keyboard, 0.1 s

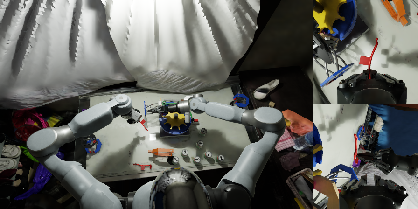R -49 998 474, -95 30 2, -30 -91 -29, 18. L -116 1070 442, 20 97 13, -54 22 -81, 6. Camera 1230, 0 89 46, 100 0 0

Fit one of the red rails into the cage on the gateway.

R> a3 f2 s3 q1 x1 L> a2 r2 w1 q1 x6
